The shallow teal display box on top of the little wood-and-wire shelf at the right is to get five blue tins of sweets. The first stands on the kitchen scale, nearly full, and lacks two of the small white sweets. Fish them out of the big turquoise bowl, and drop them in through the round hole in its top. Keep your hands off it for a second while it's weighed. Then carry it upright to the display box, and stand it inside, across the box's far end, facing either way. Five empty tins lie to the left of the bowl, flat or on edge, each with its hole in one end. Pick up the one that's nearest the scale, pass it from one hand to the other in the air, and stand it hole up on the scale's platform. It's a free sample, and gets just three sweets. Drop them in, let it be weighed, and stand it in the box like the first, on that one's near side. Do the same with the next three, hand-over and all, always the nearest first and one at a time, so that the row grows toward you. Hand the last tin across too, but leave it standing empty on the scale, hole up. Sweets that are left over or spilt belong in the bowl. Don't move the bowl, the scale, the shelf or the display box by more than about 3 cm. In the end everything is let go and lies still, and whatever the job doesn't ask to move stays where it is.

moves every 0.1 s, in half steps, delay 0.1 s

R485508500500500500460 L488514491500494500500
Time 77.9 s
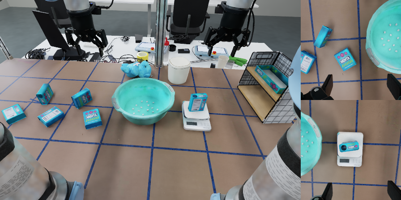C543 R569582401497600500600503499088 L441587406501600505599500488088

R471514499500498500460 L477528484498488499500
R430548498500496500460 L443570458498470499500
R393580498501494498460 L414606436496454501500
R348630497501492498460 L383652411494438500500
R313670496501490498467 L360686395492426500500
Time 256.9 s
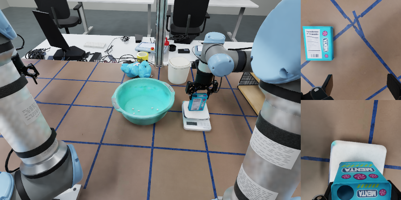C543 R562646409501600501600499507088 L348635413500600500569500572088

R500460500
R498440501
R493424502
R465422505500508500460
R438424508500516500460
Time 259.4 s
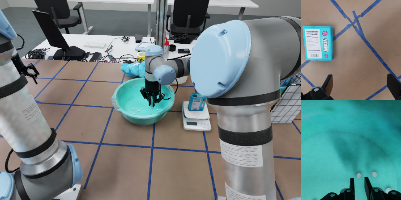C543 R504663416500600500590500456021 L348635413500600500569500572088

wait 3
R501502502
R503506503
R503518503
R503528503
R501534502
R501536502
R500530500
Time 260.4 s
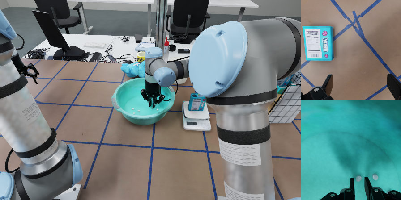C543 R504666416500600500590500456021 L348635413500600500569500572088

R500522500
R500512500500498500480
R500504500500498500480
R500500500500498500480
hold
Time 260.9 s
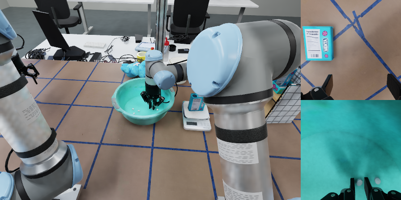C543 R504668416500600500590500457006 L348635413500600500569500572088

R500498500500500500494
R500498500500500500494
R500484500500500500494
R500470500
R504428501
R508386502
R535348499500490500494
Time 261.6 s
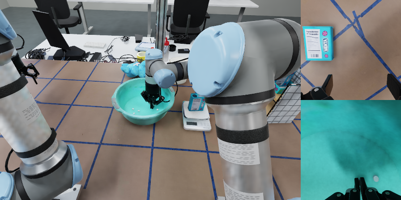C543 R504664416500600499590500457006 L348635413500600500569500572088

R562320494500484500494
R611326486500468500494
R650340480502458501494
R685380475502448501494
R709416469502442501494
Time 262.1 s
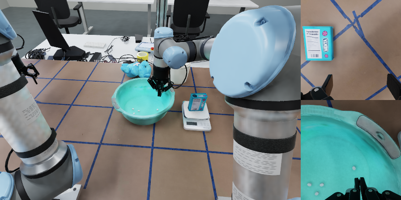C543 R519640415500600500595500470006 L348635413500600500569500572088

R712450467500440500494
R709472469500440500494
R677484472500450500494
R647492477500458500494
R602502484500472500494
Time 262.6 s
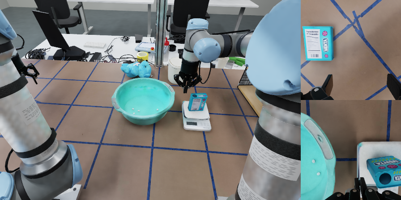C543 R549634410500600500600500499006 L348635413500600500569500572088

R567514489502482501494
R539516494502490501494
R519518497502494501494
R508512500
R504506501
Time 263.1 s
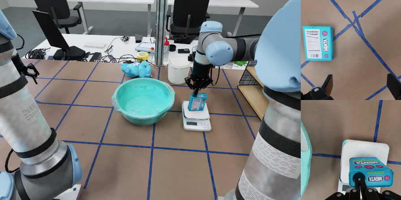C543 R557636409500600500600500507006 L348635413500600500569500572088

hold
hold
hold
hold
R500500500500500500515
R500500500500500500515
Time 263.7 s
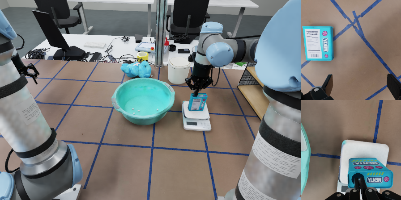C543 R557636409500600500600500507006 L348635413500600500569500572088

R500492500500500500515
R500484500500500500515
R485480500500498500500
R471476501500494500500
R429480502500486500500
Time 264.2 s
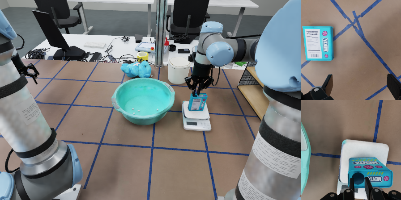C543 R557635409500600500600500508021 L348635413500600500569500572088

R390486502500478500500
R346490503500468500500
R311496504500460500500
R288498504500456500500
R274498502500452500500
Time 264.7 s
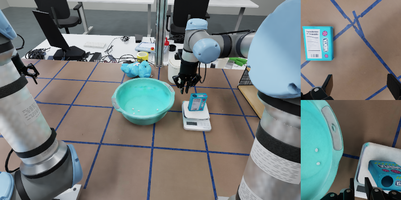C543 R536634410500600500597500522021 L348635413500600500569500572088

R268514502500452500500
R266530502500452500500
R280572502500454500500
R293610499500456500500
R335638500500464500500
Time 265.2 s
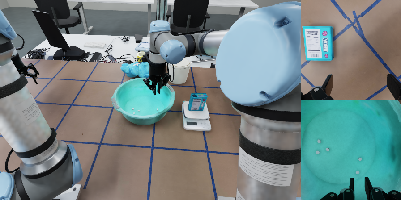C543 R502639410500600500589500546021 L348635413500600500569500572088

R368656500500472500500
R413638500500482500500
R446616500500490500500
R471580499
R484550498
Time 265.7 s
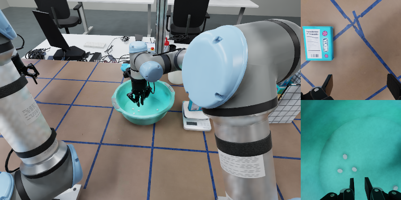C543 R487658410500600500583500555021 L348635413500600500569500572088

R492528498
R496514499
R498506499
hold
hold
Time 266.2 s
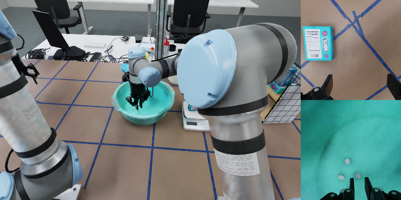C543 R486663410500600500583500556021 L348635413500600500569500572088

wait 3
R499504502
R497508503
R497518503
R497528503
R499532504
R499534502
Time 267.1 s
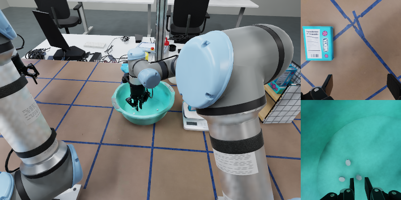C543 R486665411500600500583500556021 L348635413500600500569500572088

R502530501
R502522501
R502512501500500500479
R499504502500500500479
R499500502500500500479
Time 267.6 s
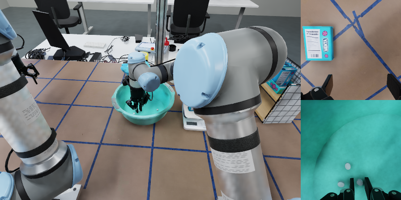C543 R486669411500600500583500556020 L348635413500600500569500572088

hold
R499498502500500500493
R499496502502500501493
R502498501500500500493
R502484501
R502470501
R515428500500502500493
R529388501502506501493
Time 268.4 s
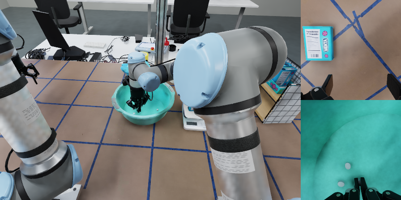C543 R486668410500600499583500556007 L348635413500600500569500572088

R570348500502514501493
R608320500502522501493
R654326497500532500493
R688342494500540500493
R713384492500544500493
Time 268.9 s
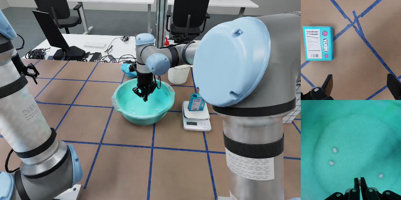C543 R497646411500600500587500549007 L348635413500600500569500572088

R726418492500548500493
R730452491500548500493
R733474489500548500493
R718486490500546500493
R703494490500544500493
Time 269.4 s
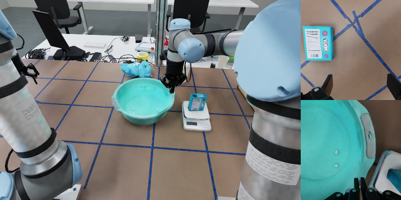C543 R534634410500600500597500524007 L348635413500600500569500572088

R664498492500536500493
R630500493500528500493
R586510496500518500493
R552520497500510500493
R528520497
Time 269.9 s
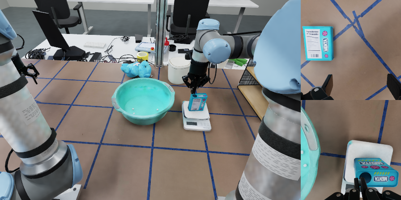C543 R555634409500600500600500508007 L348635413500600500569500572088

R513516497
R507512498
R502508499
R502506499
hold
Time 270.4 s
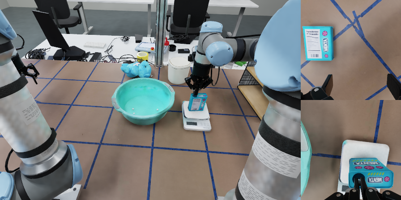C543 R557636409500600500600500508007 L348635413500600500569500572088

hold
hold
hold
hold
R499498502500500500514
R498498501500500500514
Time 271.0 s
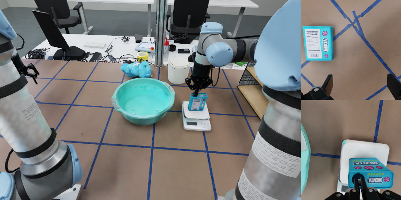C543 R557636409500600500600500508007 L348635413500600500569500572088

R498490501500500500514
R499482502500500500514
R485478500500504500500
R471478499502508501500
R428480498502518501500
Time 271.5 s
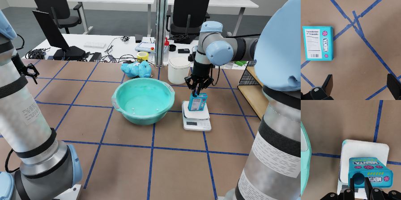C543 R556635409500600499600500507021 L348635413500600500569500572088

R392486494502528501500
R345490492500540500500
R312496490500548500500
R288498489500554500500
R276500488500558500500
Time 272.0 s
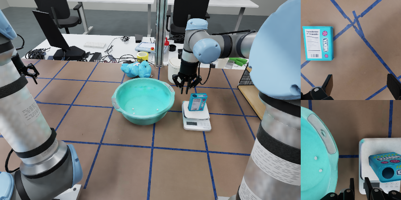C543 R536633408500600500599500488021 L348635413500600500569500572088

R268506486500560500500
R266510485500560500500
R270542486500558500500
R274570486500556500500
R303612487500550500500
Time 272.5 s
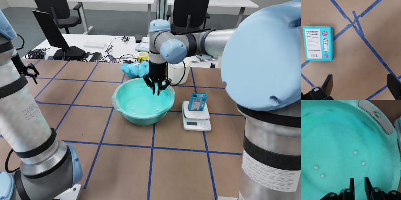C543 R502636407500600500591500459021 L348635413500600500569500572088

R329646490500544500500
R376650492500532500500
R415644494501522498500
R449612497501512498500
R471580499500506500500
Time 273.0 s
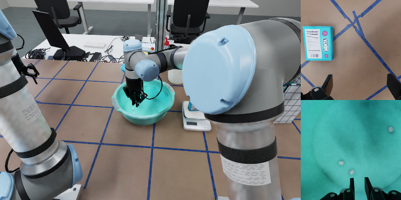C543 R481657405500600499582500443021 L348635413500600500569500572088

R486548498
R494528498
R499514498
R499508498
R499504498
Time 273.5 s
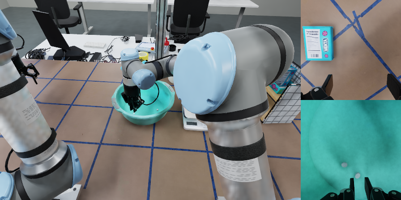C543 R479662406500600500581500442021 L348635413500600500569500572088

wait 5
R501504502
R503508505
R503518505
R503528505
R501534504
R501536502
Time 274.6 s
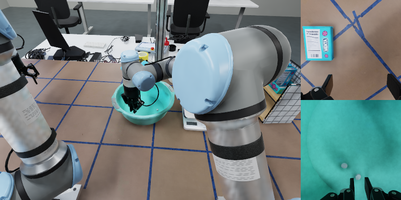C543 R479665406500600500581500442021 L348635413500600500569500572088

R501530502
R501522502
R501512502501500498479
R501502502501500498479
R502500501501500498479
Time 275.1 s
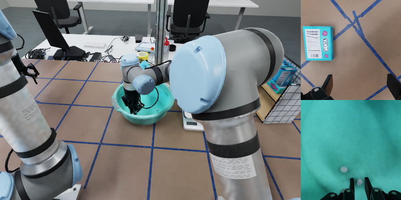C543 R479669406500600499581500442020 L348635413500600500569500572088

R501498502500500500481
R499496502500500500495
R501496502500500500494
R501496502500500500494
hold
R499484502
R499470502
R514428502502498501494
R529390501502494501494
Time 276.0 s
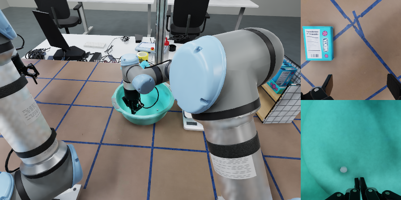C543 R479667406501600499581499442006 L348635413500600500569500572088

R569350504502482501494
R608322506502472501494
R654328506500460500494
R689344505500452500494
R712386505500446500494
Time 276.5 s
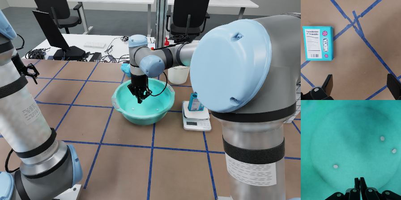C543 R494643407500600500588500453006 L348635413500600500569500572088

R724420506500442500494
R730454505500442500494
R732476506500440500494
R728488505500442500494
R724494506500442500495
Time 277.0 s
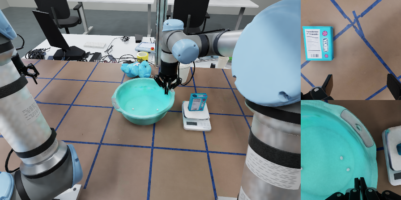C543 R528634409500600500598500481006 L348635413500600500569500572088

R695498504500450500494
R667498503500456500494
R622506501500468500495
R582512501500478500495
R549518501500488500495
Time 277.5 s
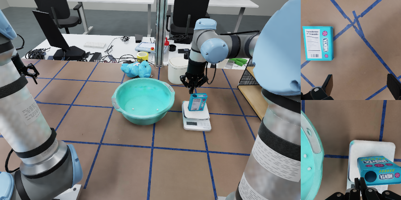C543 R552634409500600500600500503006 L348635413500600500569500572088

R527522499500494500495
R513518499
R506514500
R502510499
R501506498
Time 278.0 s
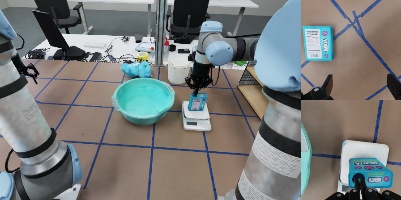C543 R557636410500600500600500507006 L348635413500600500569500572088

R501504498
hold
hold
hold
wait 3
R500500500500500500515
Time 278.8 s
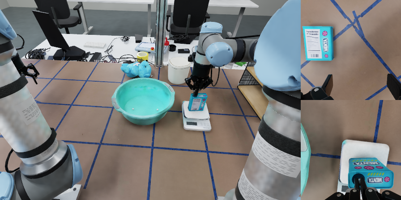C543 R557636409500600500600500507006 L348635413500600500569500572088

R500500500500500500515
R506498502500500500540
R512498501500500500540
R524496502500500500540
R532494502500500500540
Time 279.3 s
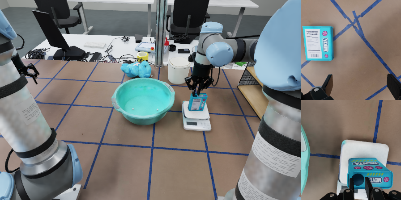C543 R558636409500600500600500507030 L348635413500600500569500572088

R532494502500500500540
R527492501502500501540
R518494501502500501530
R511496499502500501526
R506496500500500500510
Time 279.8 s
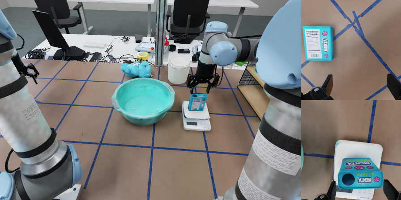C543 R562636410500600500600500507082 L348635413500600500569500572088

R502496501
R502496501
hold
hold
hold
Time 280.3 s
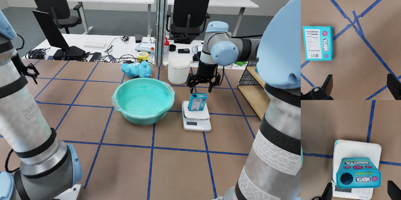C543 R562636410500600500600500507088 L348635413500600500569500572088

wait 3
R498506499
R498512499
R498526499
R498542499
R499556498
R499564498
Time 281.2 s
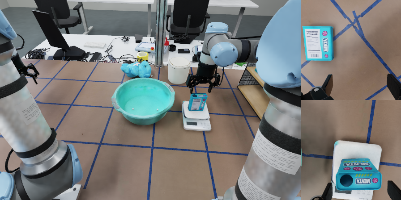C543 R562638410500600500600500507088 L348635413500600500569500572088

R499560498
R501552498
R501540498
R501528498
R501518498500500500491
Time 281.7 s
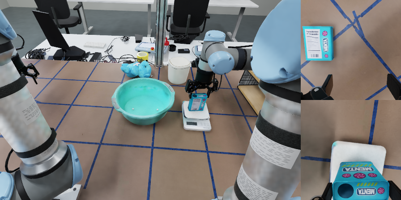C543 R562645410500600500600500507088 L348635413500600500569500572088

R499510498500500500491
R499504498500500500460
R499500498500500500460
R499500498500500500460
R499500498500500500460
